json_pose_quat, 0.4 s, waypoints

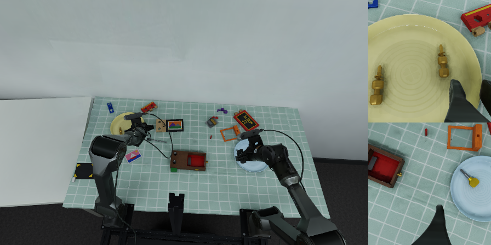R 238 -228 209, 42 12 -90, 37 -93 4, 58. L 427 270 44, 66 17 -73, 28 -96 2, 27. Camera -141 30 1025, 53 1 -85, 6 -100 3
{"right": {"position": [0.238, -0.228, 0.209], "rotation": [0.020, -0.956, -0.186, -0.224], "gripper": 0.058}, "left": {"position": [0.427, 0.270, 0.044], "rotation": [0.041, -0.920, -0.134, -0.366], "gripper": 0.027}}

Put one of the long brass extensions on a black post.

{"right": {"position": [0.239, -0.228, 0.209], "rotation": [0.020, -0.956, -0.186, -0.225], "gripper": 0.059}, "left": {"position": [0.424, 0.286, 0.047], "rotation": [0.064, -0.912, -0.155, -0.375], "gripper": 0.024}}
